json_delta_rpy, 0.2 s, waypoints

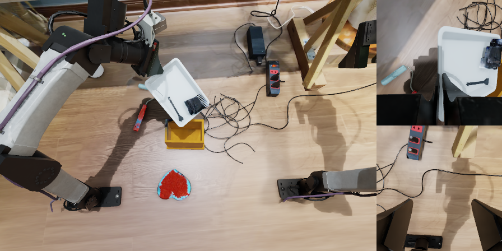R 339 -448 306, 56 2 -83, 9 -99 4, 86. L 383 113 249, 34 -66 -66, -79 -59 18, 4. Camera 44 31 708, 31 0 -95, -4 -100 -2

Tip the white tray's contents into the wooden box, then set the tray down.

{"right": {"position": {"x": -0.1, "y": 0.0, "z": -0.2}, "rotation": {"roll": 0.0, "pitch": 0.0, "yaw": 0.1}, "grip": 1.00}, "left": {"position": {"x": -4.7, "y": -25.8, "z": 33.8}, "rotation": {"roll": 3.8, "pitch": -13.6, "yaw": -10.5}, "grip": 0.00}}
